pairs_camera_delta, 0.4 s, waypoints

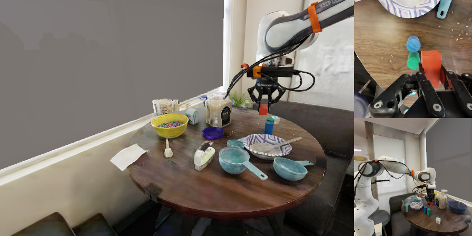R 361 -38 722, 9 93 35, -84 -12 53, 29. Camera 374, -9 -92 -38

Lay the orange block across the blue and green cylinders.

position x=+14 y=+14 z=-21 rotation rx=+1.1 ry=+0.0 rz=-0.1 grip=-29
